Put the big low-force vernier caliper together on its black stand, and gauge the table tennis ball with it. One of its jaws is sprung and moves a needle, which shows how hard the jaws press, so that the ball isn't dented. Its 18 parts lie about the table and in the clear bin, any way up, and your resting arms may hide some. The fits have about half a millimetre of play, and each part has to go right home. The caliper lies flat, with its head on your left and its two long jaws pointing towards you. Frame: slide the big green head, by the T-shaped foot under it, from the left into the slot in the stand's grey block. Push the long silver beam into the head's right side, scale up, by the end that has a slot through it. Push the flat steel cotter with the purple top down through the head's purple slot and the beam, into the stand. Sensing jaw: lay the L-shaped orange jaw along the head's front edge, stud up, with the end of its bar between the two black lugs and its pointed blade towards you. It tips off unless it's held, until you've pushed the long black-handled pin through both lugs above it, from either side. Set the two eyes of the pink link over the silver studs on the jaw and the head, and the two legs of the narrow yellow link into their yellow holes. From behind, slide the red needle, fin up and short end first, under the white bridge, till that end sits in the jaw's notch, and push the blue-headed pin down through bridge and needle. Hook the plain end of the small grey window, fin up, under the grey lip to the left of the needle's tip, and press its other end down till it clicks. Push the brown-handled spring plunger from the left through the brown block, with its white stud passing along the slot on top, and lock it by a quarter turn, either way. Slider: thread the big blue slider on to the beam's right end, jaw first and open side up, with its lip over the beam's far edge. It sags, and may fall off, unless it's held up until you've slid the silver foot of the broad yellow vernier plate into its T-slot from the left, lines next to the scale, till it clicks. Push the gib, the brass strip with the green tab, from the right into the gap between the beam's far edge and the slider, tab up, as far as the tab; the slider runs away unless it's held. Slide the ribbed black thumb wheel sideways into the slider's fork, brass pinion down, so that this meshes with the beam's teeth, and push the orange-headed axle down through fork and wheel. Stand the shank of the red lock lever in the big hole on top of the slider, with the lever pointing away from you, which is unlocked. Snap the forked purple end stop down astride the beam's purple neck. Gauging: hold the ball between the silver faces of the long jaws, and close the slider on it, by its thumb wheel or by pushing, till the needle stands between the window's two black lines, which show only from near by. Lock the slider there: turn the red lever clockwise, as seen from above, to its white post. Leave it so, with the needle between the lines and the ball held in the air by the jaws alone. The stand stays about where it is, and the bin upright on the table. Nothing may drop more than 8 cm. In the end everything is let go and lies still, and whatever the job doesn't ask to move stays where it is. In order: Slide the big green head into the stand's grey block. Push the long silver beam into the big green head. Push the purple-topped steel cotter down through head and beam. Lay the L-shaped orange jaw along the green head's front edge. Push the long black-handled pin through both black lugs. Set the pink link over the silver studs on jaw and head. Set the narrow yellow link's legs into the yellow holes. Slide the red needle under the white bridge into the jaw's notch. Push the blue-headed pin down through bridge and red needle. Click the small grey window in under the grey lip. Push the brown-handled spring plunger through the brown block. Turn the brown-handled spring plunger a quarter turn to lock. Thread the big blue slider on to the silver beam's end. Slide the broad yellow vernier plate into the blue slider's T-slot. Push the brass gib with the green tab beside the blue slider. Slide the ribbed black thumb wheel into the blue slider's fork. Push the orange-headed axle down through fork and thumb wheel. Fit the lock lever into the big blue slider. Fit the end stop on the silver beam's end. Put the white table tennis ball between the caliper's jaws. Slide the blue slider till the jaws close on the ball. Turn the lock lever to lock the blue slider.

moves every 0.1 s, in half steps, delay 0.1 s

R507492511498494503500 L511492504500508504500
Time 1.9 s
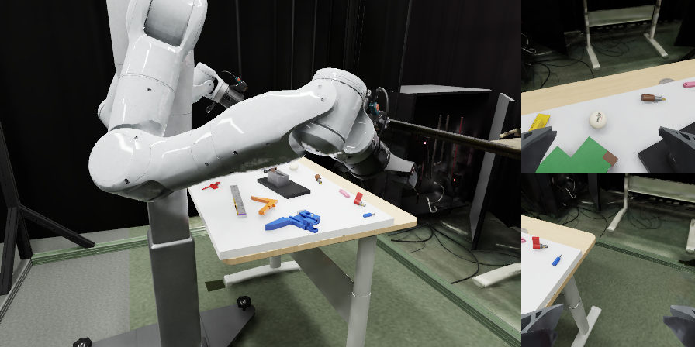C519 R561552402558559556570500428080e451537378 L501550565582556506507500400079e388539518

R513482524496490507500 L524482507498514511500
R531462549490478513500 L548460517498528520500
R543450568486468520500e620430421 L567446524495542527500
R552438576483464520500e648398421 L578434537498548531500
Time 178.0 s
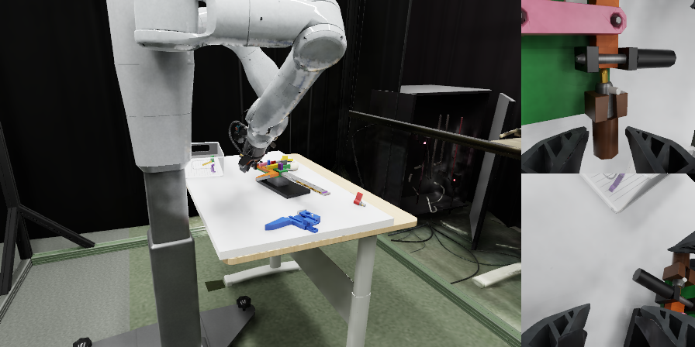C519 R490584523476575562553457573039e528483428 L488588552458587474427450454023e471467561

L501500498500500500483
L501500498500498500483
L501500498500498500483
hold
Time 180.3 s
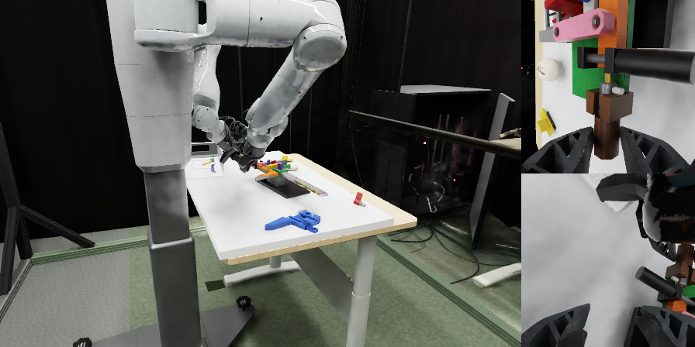C519 R490584523476575562553457573039e528483428 L490587554561569539442572463017e447480577

hold
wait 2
L499500497500500500515
L499500497500500500515
L501500498500500500511
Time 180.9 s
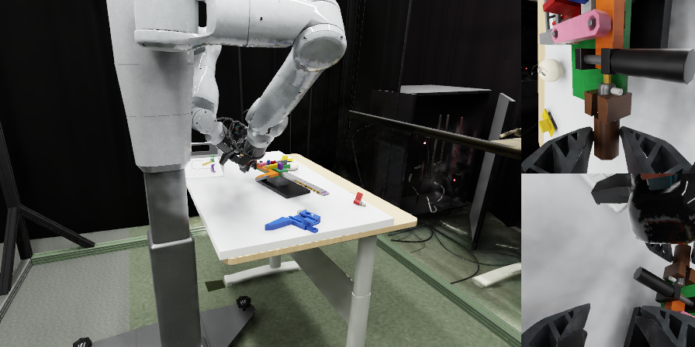C519 R490584523476575562553457573039e528483428 L490588554562568540443573463024e446482577

hold
hold
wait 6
R506488490501490494500 L491490495
R512478479504482489500 L480480490
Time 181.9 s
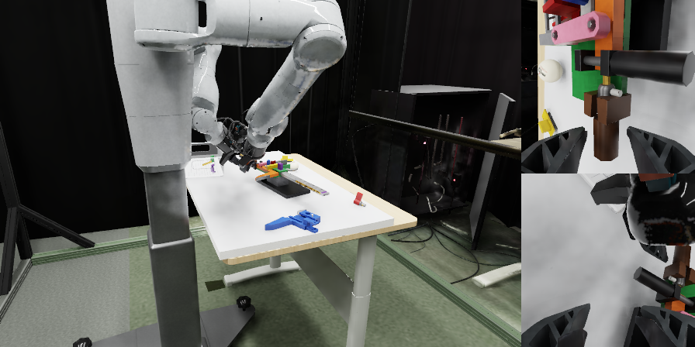C519 R490583523475575562551456574039e528481428 L490587553562568540443573463030e446481577

R529462459510468476539 L473468495493502512500
R538452444512454468539 L473460502486506527500
R550462432515444463525 L484446519481510540510
R558476427519440457507e498450441 L490440532477512549510
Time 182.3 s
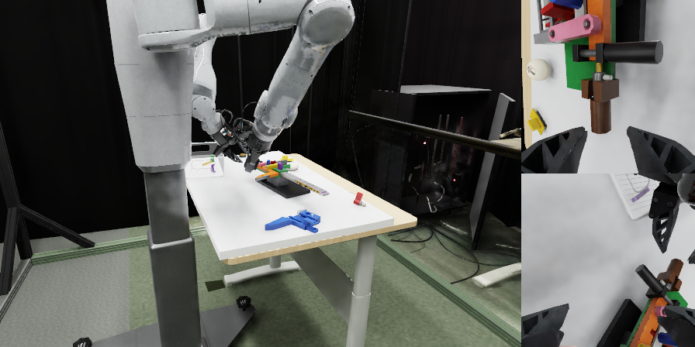C519 R494576514471574561519443580074e529471422 L484583552551580531431560460032e442468577

R558492423521440457500e499470436 L498440538480512544506e490326438
R554496425522440460500 L500442539482512538500e491362434
R556502422522442460500 L506458536490508524500e494418452
R558502423524442461500 L509474528496504514500
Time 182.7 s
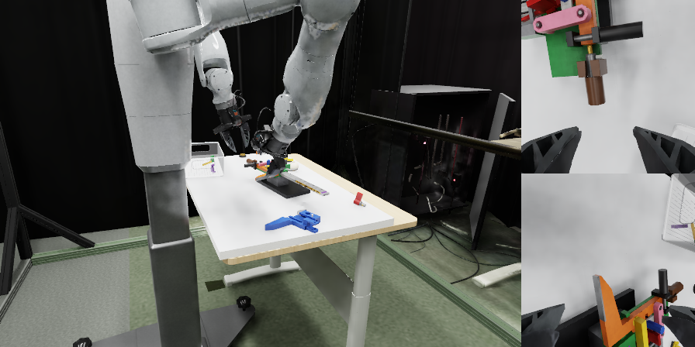C519 R504573499466574558463432564078e528464412 L481574556526596513413529459040e441439568

R556502422524440461500 L503490511497502505500
R557502425525440462500e492500446 L505494508
R557502425527442463500e492506446
R556502426529444464500
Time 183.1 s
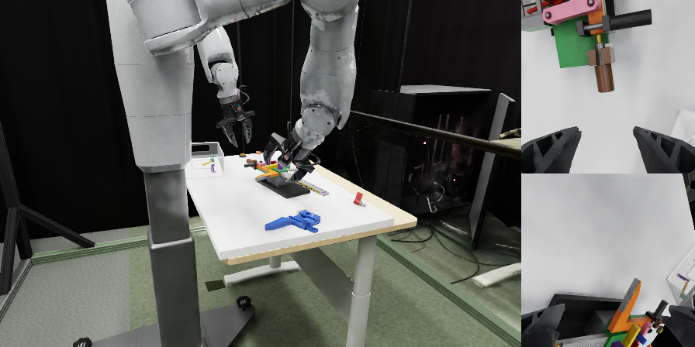C519 R514573484460573555422441522078e527462403 L482572558522597512412525460040e441435565

R554502423529442464500
R555502424530442462500
R553512427531446465500
R550520432528448468500
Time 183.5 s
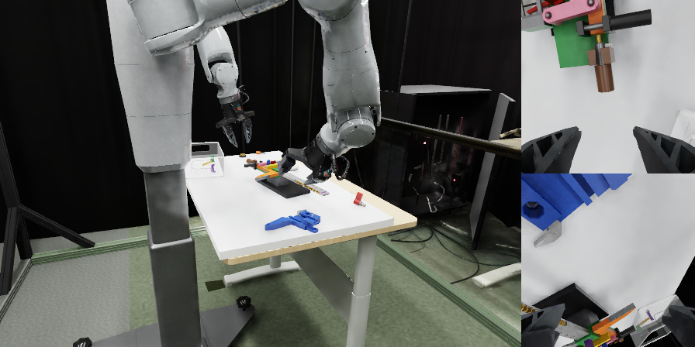C519 R525574467455571554411470465078e526465397 L482571558522597512412525460040e441435565

R541546436524454472500
R537564443523460477500e505566499
R525574454518468483500e507576504
R522576464515476486500
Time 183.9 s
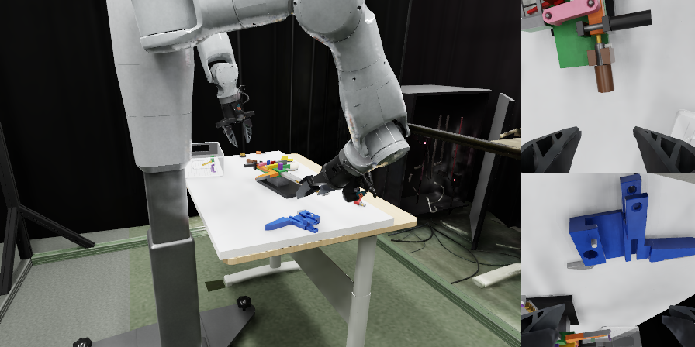C519 R533584455452571551424494436078e527474397 L482572558522597512412525460040e441435565

R510558480510486492500
R501542491
R497518501
R499506502
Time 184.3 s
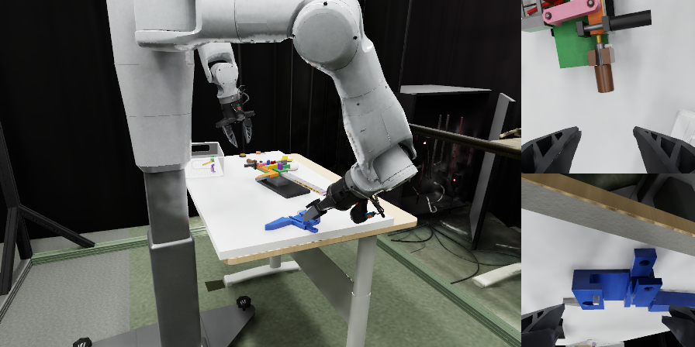C519 R534592452451571551428500431078e527482399 L482572558522597512412525460040e441435565

hold
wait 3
R492510509
R485522517
R476530521
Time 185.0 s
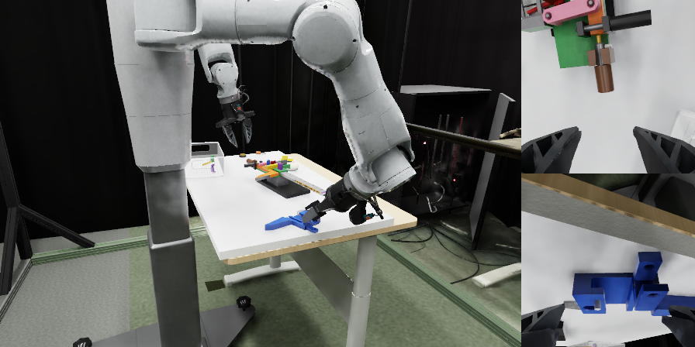C519 R534594454451571551428500431078e527484400 L482572558522597512412525460040e441435565

R475534522
R479526515
R485518510e496520495
R495508504e496512491
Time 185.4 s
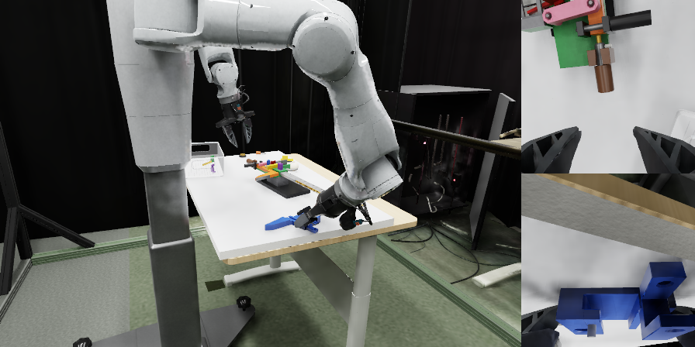C519 R530600458451571551428500431078e527487403 L482572558522597512412525460040e441435565

hold
hold
hold
hold
R501502498500500500460
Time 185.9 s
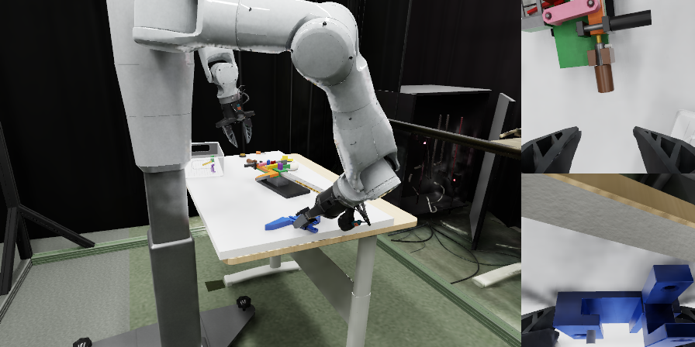C519 R529600458451571551428500431078e527488402 L482572558522597512412525460040e441435565

R500500500500500500460
R498500499500500500460
R498500499500500500460
R500500500500500500460
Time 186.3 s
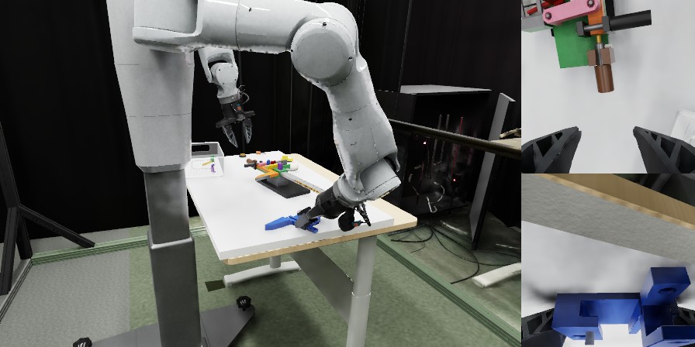C519 R529600458451571551428500431067e527488401 L482572558522597512412525460040e441435565

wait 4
R500484500 L508502486500502500500
R500468500 L515502472
R509436501 L531504437499506502500
R517412503500502500490 L545506410499510502500
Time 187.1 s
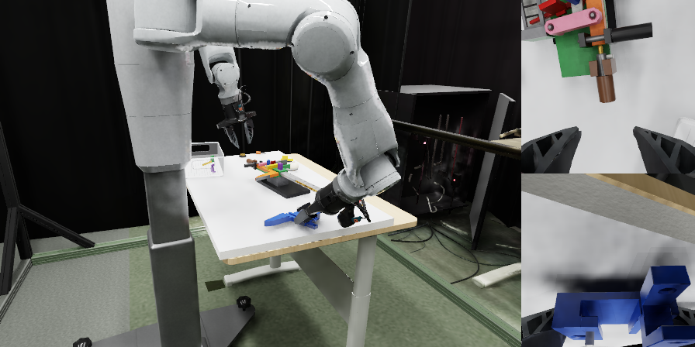C519 R529596458451571551428499431067e527485400 L484572554522597512412525461040e443436565

R535414512501508498490 L559506386498514499500
R545428515502512497490e492462470 L561506376498514499500
R566460519503518499490e496496488 L563508372497514498500
R586482528504522500490 L565508373497514498500
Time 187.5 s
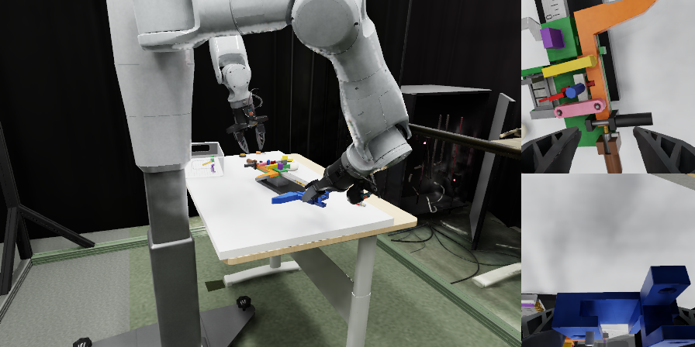C519 R536581460454571554423499436067e526476395 L496573533523597510409525467040e457443562

R580504522503520499490 L565508376498514499500
R566508519503516499490 L566506374498514499500
R540528510502510501490 L563506379498514499500
R521546508 L561506383498512499500e568514410
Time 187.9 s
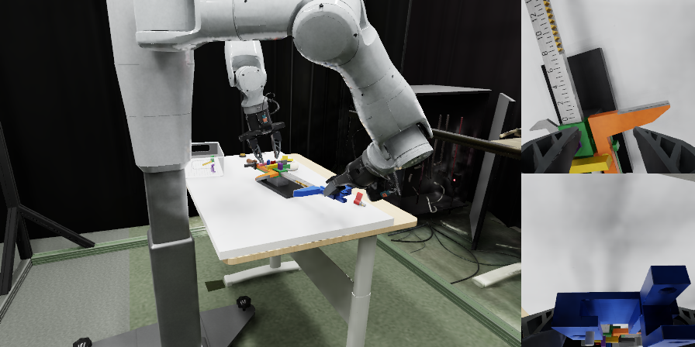C519 R552582464463569562415501447067e527482399 L510574505525597507406526476040e475449549

R502546501 L549504403498510499500e553506415
R497534501 L543502421499508497500
R499516502 L528504449
R498504503 L517504464498504499500
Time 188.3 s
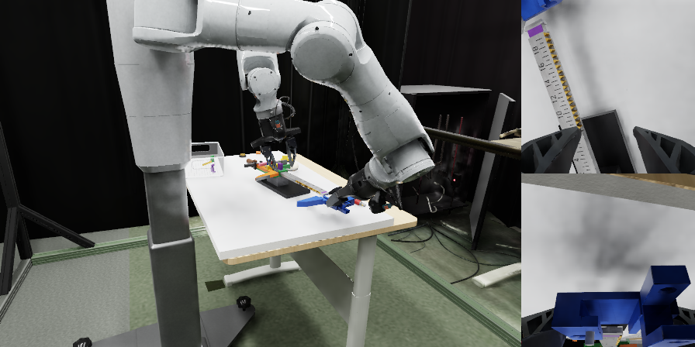C519 R553589464462569561415500447067e527488402 L518574491526596505406527481040e484451537

R500498504 L506502483e507494476
R500498504 L501500491e504492481
hold
hold
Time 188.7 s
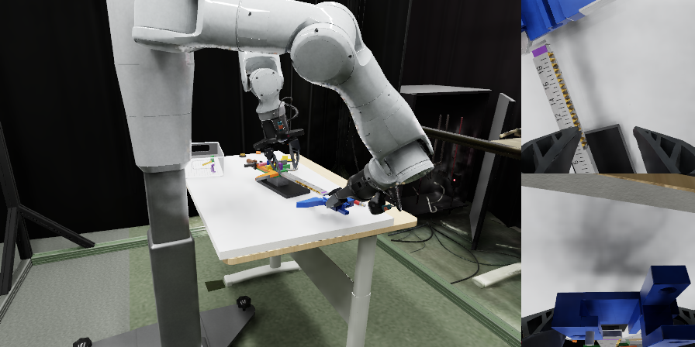C519 R552589464462569561415500447067e527489403 L519575487527596504405527482040e485451533

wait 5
R500500504
R499500506
R499500506500502500490
R497500505
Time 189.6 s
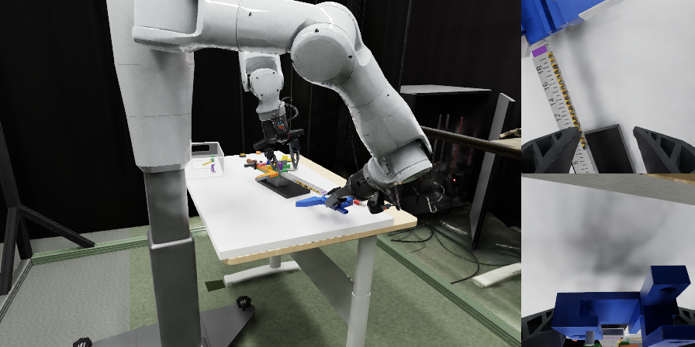C519 R552589466462569562415500448067e527489403 L519575487526596504405527482040e485451533

R497500505
R496500502
R496500502
R496500502
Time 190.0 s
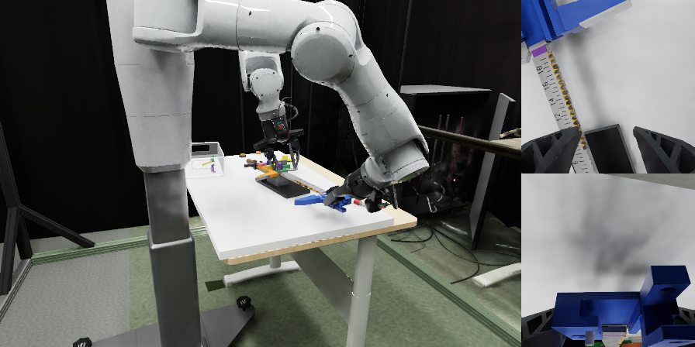C519 R551589467463569562414501448067e527488403 L519575487526596504405527482040e485451533

R496500502
R496500502
R496500502
R498500503
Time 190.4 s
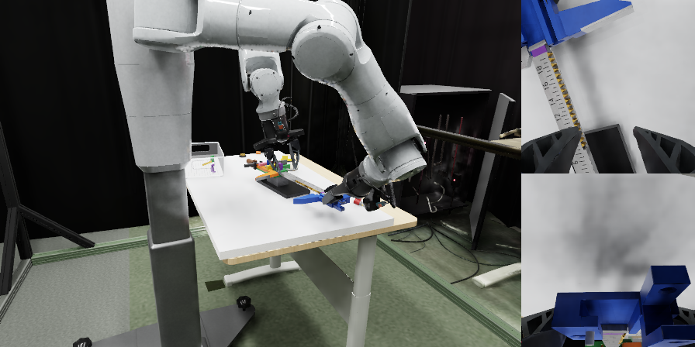C519 R551588469463569562414500448067e527487403 L519575487526596504405527482040e485451533

R497502505
R495502504
R495500504
R495500504
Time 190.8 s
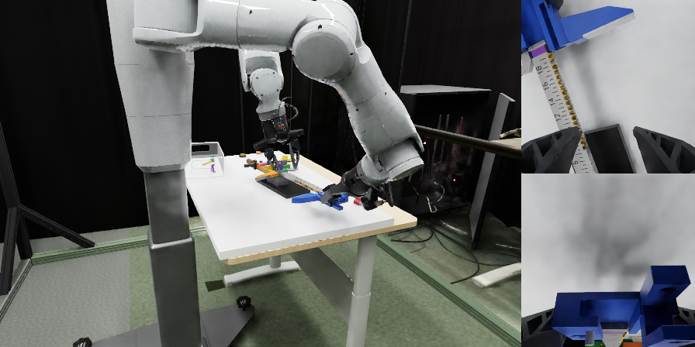C519 R550588470463569562414500448067e527487403 L519575487526596504405527482040e485451533

R495502504
R494502506
R494500506
R495500504
